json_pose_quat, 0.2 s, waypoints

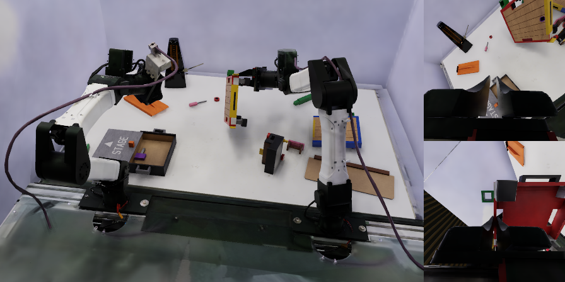R 421 7 210, 24 95 -18, -52 -2 -85, 6. L 269 228 221, 78 -48 -41, -61 -75 -28, 15. Camera -714 -79 863, 77 11 -63, 14 -99 0
{"right": {"position": [0.421, 0.007, 0.210], "rotation": [0.636, -0.710, 0.289, 0.087], "gripper": 0.006}, "left": {"position": [0.269, 0.228, 0.221], "rotation": [0.066, 0.762, -0.351, 0.541], "gripper": 0.015}}

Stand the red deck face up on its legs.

{"right": {"gripper": 0.000}, "left": {"position": [0.288, 0.188, 0.222], "rotation": [0.068, 0.669, -0.437, 0.598], "gripper": 0.014}}
